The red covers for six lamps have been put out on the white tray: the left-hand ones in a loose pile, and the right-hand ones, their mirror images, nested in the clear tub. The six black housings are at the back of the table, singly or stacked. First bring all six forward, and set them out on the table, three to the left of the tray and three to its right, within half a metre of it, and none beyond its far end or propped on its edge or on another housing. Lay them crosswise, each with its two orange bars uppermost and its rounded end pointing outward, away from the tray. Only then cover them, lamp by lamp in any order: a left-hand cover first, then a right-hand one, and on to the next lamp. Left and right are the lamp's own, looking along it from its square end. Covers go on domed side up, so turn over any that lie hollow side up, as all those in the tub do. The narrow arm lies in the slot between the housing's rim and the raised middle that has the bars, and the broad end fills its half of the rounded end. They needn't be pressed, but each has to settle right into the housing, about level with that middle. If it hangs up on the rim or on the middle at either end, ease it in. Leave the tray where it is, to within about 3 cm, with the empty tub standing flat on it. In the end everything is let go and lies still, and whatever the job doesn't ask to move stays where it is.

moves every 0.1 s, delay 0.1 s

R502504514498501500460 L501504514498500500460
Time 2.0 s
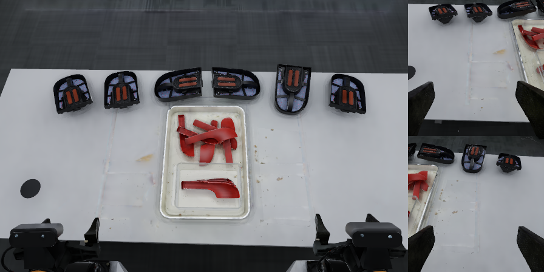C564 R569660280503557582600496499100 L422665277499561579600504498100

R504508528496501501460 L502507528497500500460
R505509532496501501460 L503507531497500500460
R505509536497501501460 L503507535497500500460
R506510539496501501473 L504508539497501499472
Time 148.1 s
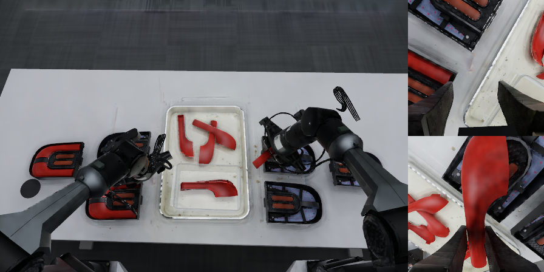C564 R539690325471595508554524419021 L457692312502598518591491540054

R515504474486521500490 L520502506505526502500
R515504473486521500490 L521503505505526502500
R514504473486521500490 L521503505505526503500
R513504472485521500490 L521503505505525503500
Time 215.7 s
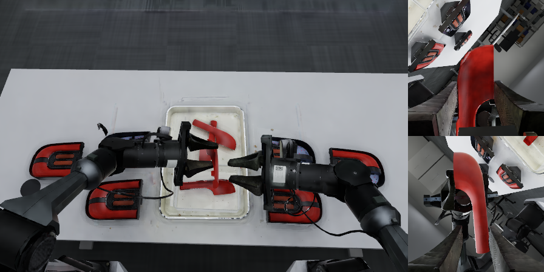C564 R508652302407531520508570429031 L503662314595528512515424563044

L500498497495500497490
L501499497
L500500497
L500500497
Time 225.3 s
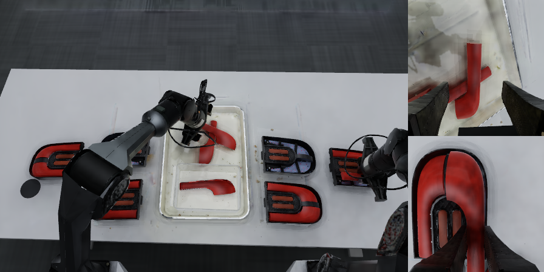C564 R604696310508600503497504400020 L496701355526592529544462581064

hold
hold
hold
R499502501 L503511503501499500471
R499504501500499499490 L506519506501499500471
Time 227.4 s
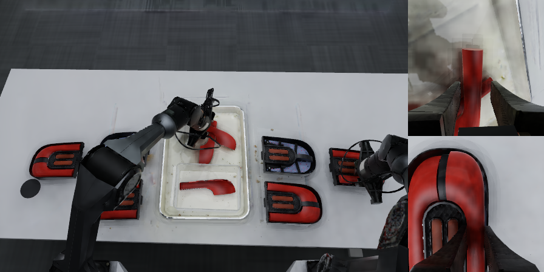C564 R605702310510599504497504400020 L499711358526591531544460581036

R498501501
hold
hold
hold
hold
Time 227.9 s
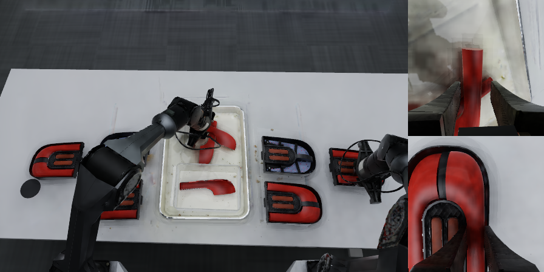C564 R604702310509599504498504400020 L499711358526591531544460581036

R500500500500500500514 L499501500500499500463
R500500500500500500513 L500501500500500500463
R500500500500500500509 L500500500500500500479
L500500500500500500480
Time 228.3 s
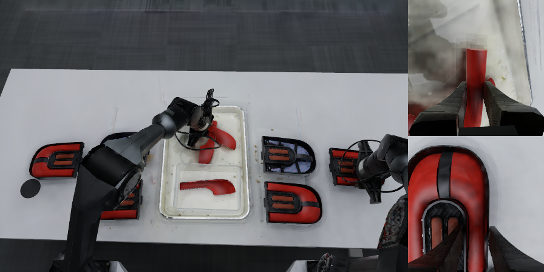C564 R604702310509599504498504400031 L499711358526592531544460581020

L500500500500500500480
L500500500500500500480
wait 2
R500494500 L500492500
R499488499 L500485500
R499482499 L499473500
R499476500 L499461500
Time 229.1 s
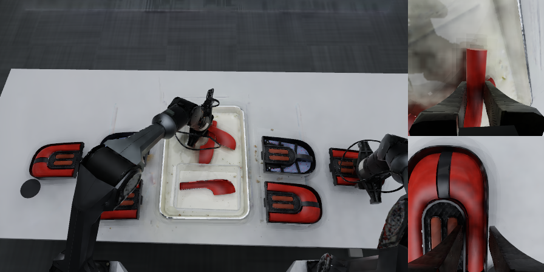C564 R604701310509600503498503400031 L499711358525592530544461581020

R499480501 L500464501
R499487501 L500475502
R500492501 L500486501
R500493502 L499490500
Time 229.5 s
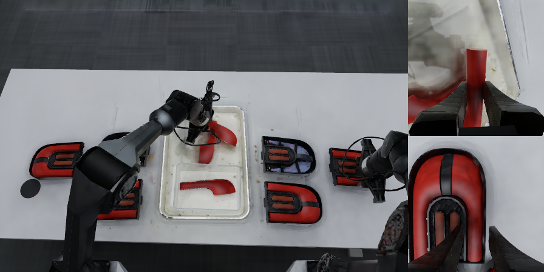C564 R604698310510600503498503400031 L499704358526592530544461581020

R500493502 L499490501
R500493502 L499490501
R500495502 L500491501
R500497502 L500493501
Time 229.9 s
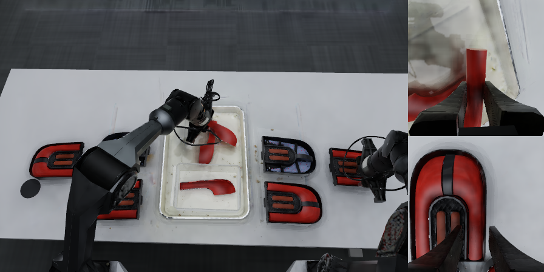C564 R604696310510599504498504400031 L499703358526592530544461581020

R499498501 L499496501
hold
hold
hold
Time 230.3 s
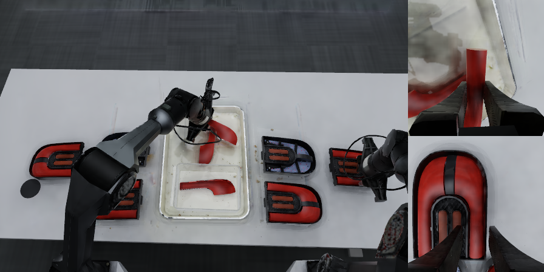C564 R604696310510599504498504400031 L499701358526592531544461581020

hold
R495497505500494499523 L494495500502506502490
R491493510501488498523 L489489500504512504490
R486492514501482497511 L482485499505518507490
R483492515500478496500 L477485498506521508490
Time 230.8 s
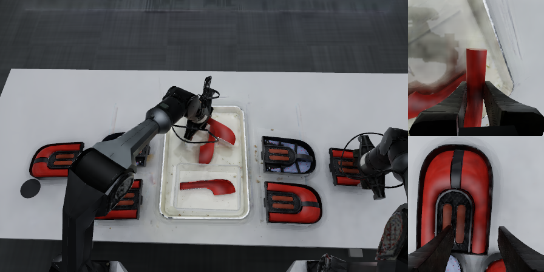C564 R602695312510599506506505400054 L497698359526591532550459576020

R481494514499476496500 L475487496505522509490
R481495513498476496500 L476488495505523509490
R481495513498476495500 L477489493505523509490
R481496513498476495500 L477490492505523509490
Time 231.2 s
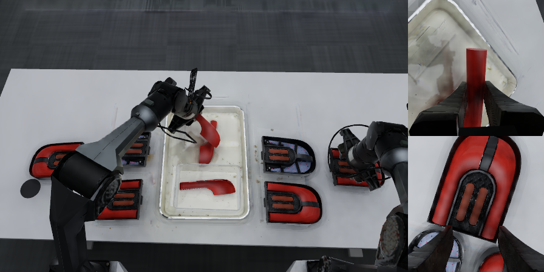C564 R594692318511599508532504405054 L489692358525591532571460558020

R480497512497475495500 L478491492505523509490
R479498511497475496500 L478492492504523509490
R478499510496475496500 L478493492504523509490
R478501510496476496500 L478494491504523509490
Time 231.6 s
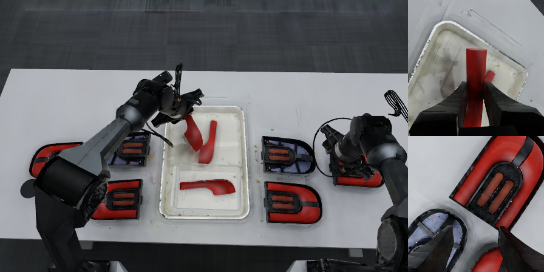C564 R586690322513599511557501418054 L481687356525592532587465535020

R478502509496476495500 L479495491503523509490
R478503508496476495500 L479496490503524509490
R477503507496476495500 L480497489503524509490
R477503507496476495500 L480499489503524509490
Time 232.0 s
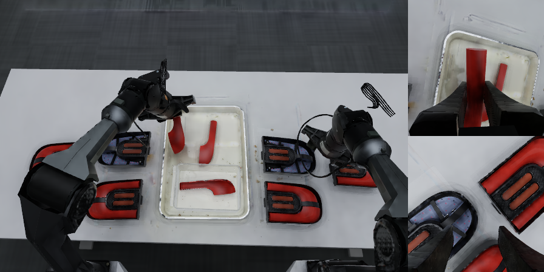C564 R578690325513598512577497436054 L474684354523592530596473509020

R476504506496476495500 L480500489502523508490
R475504506496475495500 L480500489502523508490
R475504505496475494500 L481501488501524508490
R475504504496476494500 L482502487501524508490
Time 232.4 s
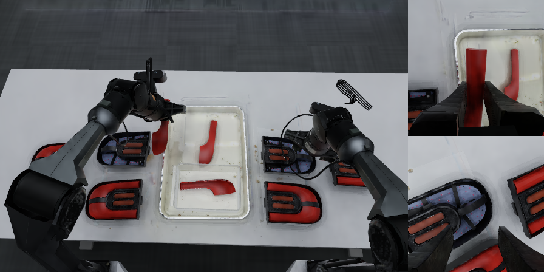C564 R568690328514598513591492460054 L467682352522593528597482483020

R475504503496476494500 L482503487501524508490
R475504502496476494500 L482504486501524508490
R474504502496476494500 L483505486500524507490
R474504501496476494500 L483505486500524507490
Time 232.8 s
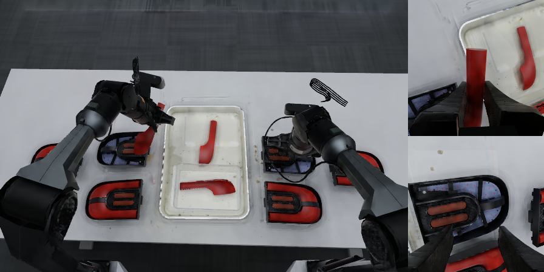C564 R558690328515598514598486487054 L460682349520595525590492457020

R474505500496476494500 L484506486500524506490
R474505499496476494500 L484507485499524506490
R474505498496476494500 L484508484499524506490
R473505498497476494500 L485508484498525505490
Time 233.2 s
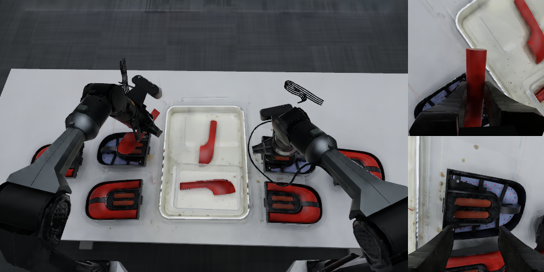C564 R548690328516598514597482515054 L454682345518596520576499434020

R473506497497476494500 L485509484498525505490
R473506496497476494500 L486509483498525504490
R474506495497476493500 L486510482498525504490
R474506494497476493500 L487510482497525503490
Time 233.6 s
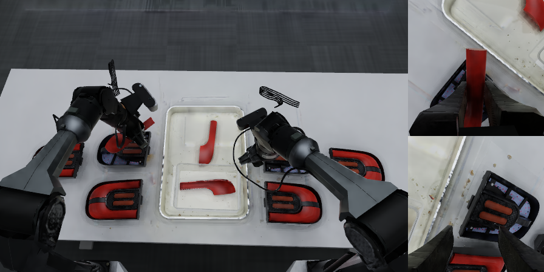C564 R538691326517597516588478541054 L448684341517597515554504416020

R474506493497476493500 L487511482497525503490
R473507492497476493500 L488511481497525502490
R473507491497476493500 L488512481496525502490
R474507490497476493500 L488512480496525501490
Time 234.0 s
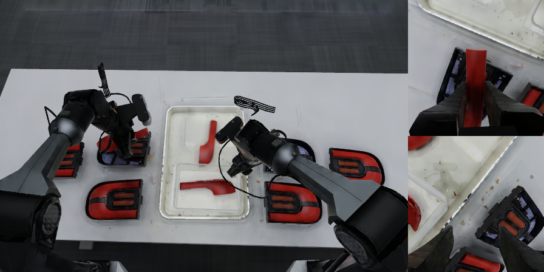C564 R528692323517597518572475564054 L443686337516598509529504404020

R474508489497476492500 L489512480496525500490
R474508488497477492500 L489513479496525499490
R475508487497477492500 L490522480495521499490
R475509487497476492500 L490532480495518500490
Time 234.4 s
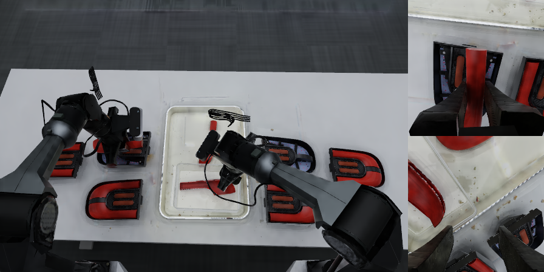C564 R518693318519596520551473582054 L439689332516599503501502400020

R476509486497476492500 L494527485496511499490
R476510485498476492500 L498519492498505499490
R478511485498478492500 L500511498
R482511486498481493500 L501508499
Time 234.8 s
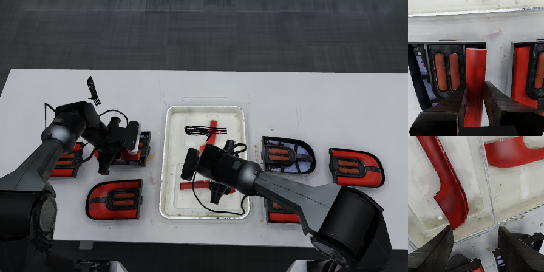C564 R509695313520596522525474593054 L437694328516599498488499401020

R486510489498484493500 L502508498
R493507494499490495500 L502508498
R495507496499492495500 L501507498
R495508496500493496500 L500505499
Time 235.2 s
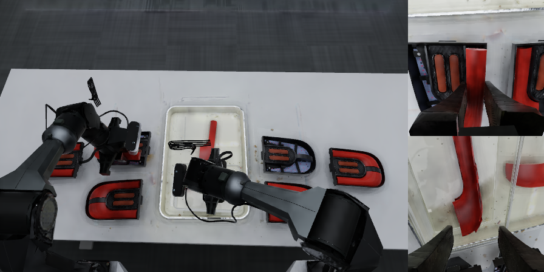C564 R504697308521595523508475597054 L437695328517599497489499401020

R495509496500493495500 L500502499
R496509496499494496500
R496508497499494496500
R497508497499494496500
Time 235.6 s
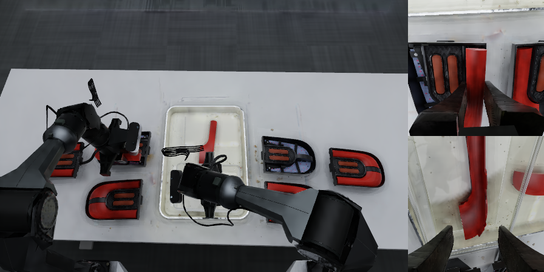C564 R502699307522595524500476597054 L437696328517599497489498401020

R496508496499494496500
R498507497500496496500
R500505499500497497500
R501504501
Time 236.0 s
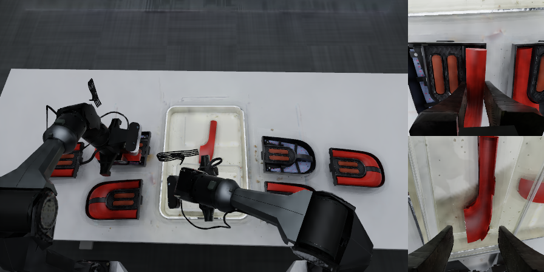C564 R501700305523594524494477597054 L437696328517599497489498401020

R502504502
R502504502
R502504502
R502503502
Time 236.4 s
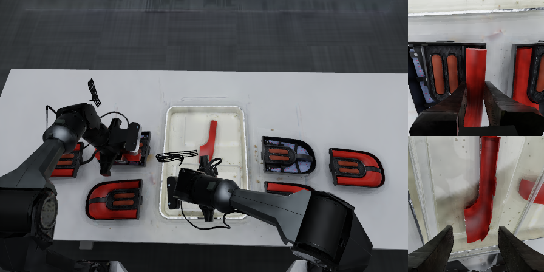C564 R501700305523594524493477597054 L437696328517599497489498401020

R501502501
hold
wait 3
R503511505 L501503501500501500490
R504520508500501501500 L501506502
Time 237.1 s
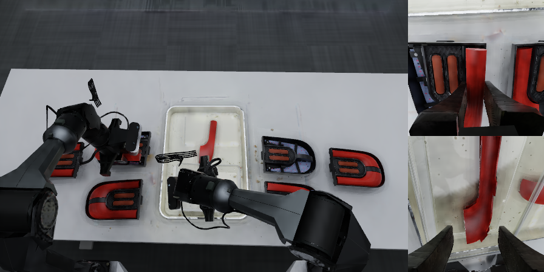C564 R501701305524594524492477597054 L437696328517599497489498401020

R504521508 L501506502
R505521508 L501508501
R505519506500500502500 L501508501
R505517505 L501508500
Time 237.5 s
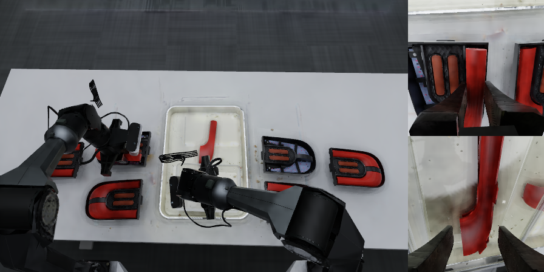C564 R502707307523594524492477597054 L437698328517599497489498401020

R504515505 L501507500
R504513504 L501505500
R503510503 L501504500
R503506501 L501506500
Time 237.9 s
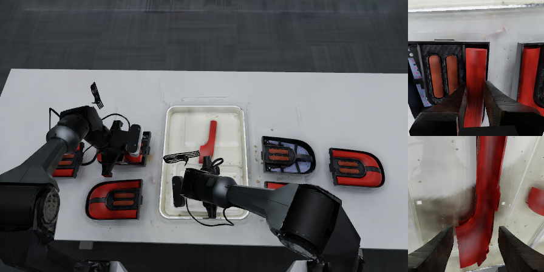C564 R503711309522594525491477597054 L437699328517599497489499401020

R502504500 L501508500
R502503500 L501510500
R503503500 L501508500
R503503500 L501505501
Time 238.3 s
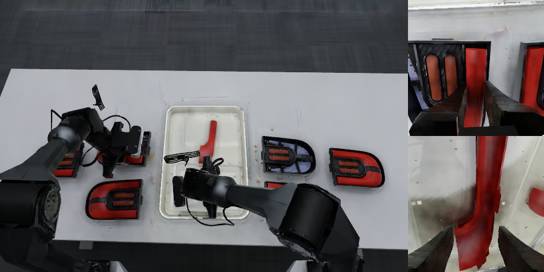C564 R503711309522594525491477597054 L437702328517599497489498401020

R502502500 L501502501
hold
hold
hold
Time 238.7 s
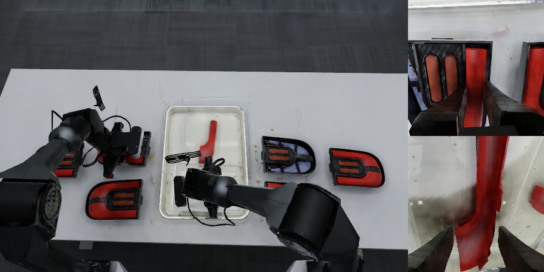C564 R504712309523594524492477597054 L437702328517599497489499401020

hold
R500500500500500500476 L501501500500501499514
R500500500500500500476 L501500500500501499512
R500500500500500500487 L501500501500500499509
R500500500500500500487 L501501502
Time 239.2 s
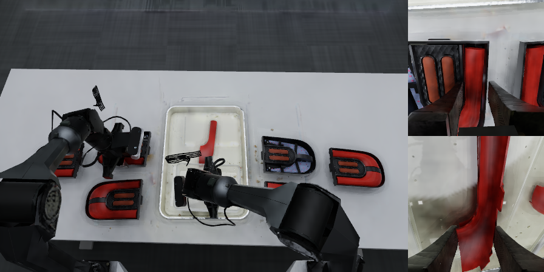C564 R504712309523594524492477597043 L437702328517598496488498401030

R500500500500500500487 L501501502
hold
hold
hold
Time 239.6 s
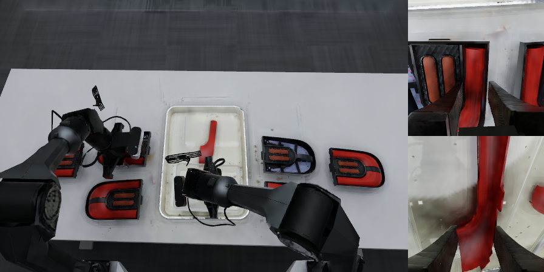C564 R504712309523594524492477597043 L437702328518598496488498401030

R500491499 L499495501
R500482499 L498489501
R499469500 L497482501500500501500
R499456500 L495477499
R498455508 L494480496
R498461513501499502490 L494485494
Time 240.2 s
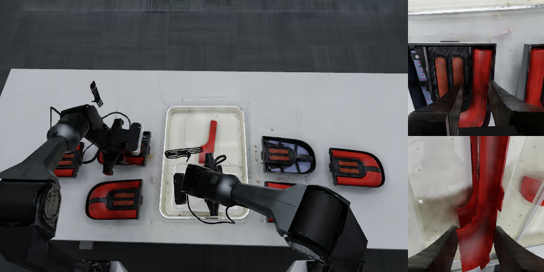C564 R504704310523594524492477597043 L438699330519598498488500401031

R499469515 L494490494
R499478516 L494491494
R498484515 L494491494
R498488514501500502490 L494491494
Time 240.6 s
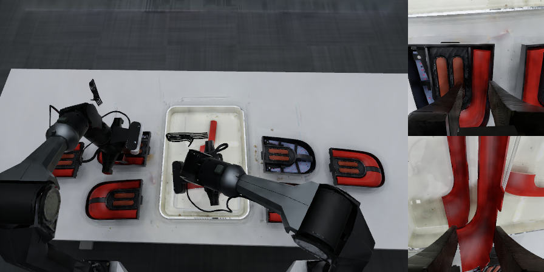C564 R504696315522594526492475597043 L438698330518598497488499401031

R498492511 L495493495
R498494509 L497496497
R498494509 L499498499
R498495509
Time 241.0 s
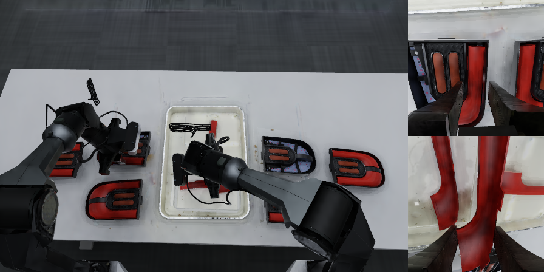C564 R504695319521594527493474596043 L436696328517598496488498401031

R498495508500499501490
R498495506
R498496503
R497496502
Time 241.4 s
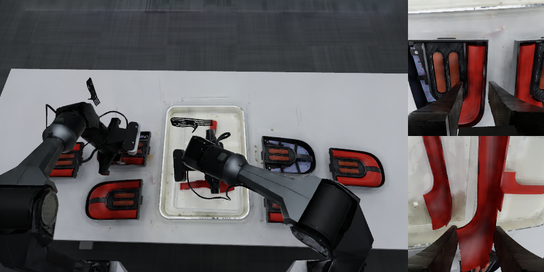C564 R504694321521594527493474596043 L436696328517598496488498401031

R497497501
R497497501
R497497501
R497497500
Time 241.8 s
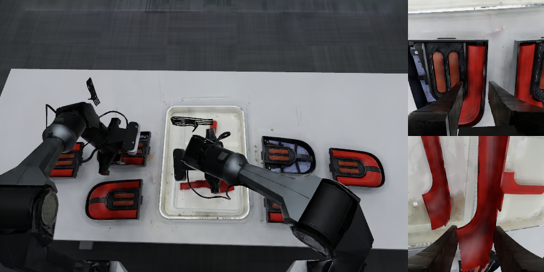C564 R504694322520594527493474596043 L436696328517598496488498401031

R498498500
hold
hold
hold
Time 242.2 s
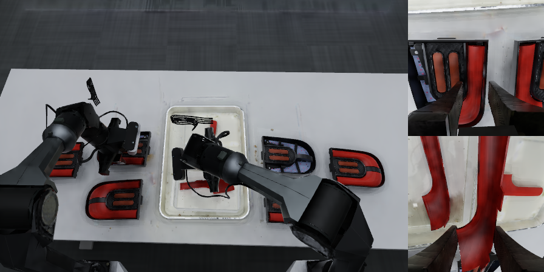C564 R503693322520594527493474596043 L436696328517598496488498401031

hold
R503495495498502505490 L505495498501494498505
R506490490497504511490 L510491496502488496505
R509485484495505517490 L515487493503481493500
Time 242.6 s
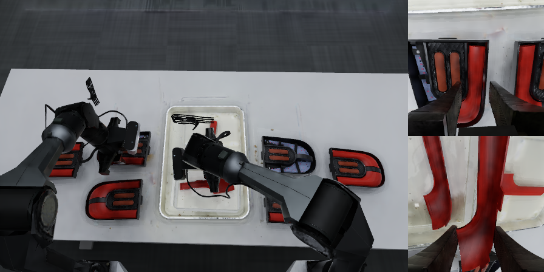C564 R504693321519595525494476597043 L437695328518598498491499400034

R508481482496505521490 L518487491503478491500
R506479480496505523490 L520486491502477489500
R504479479496505524490 L521486492502477489500
R502479479496504524490 L521485491501477488500
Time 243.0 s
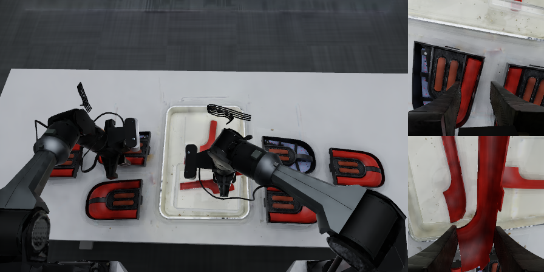C564 R507687315500598518506482598043 L441690325526596505514502401035

R500478479497503525490 L521485491501477487500
R498478479498502525490 L521485491500477486500
R497478479499502525490 L521485492499478486500
R496477480500502525490 L521484491498478486500
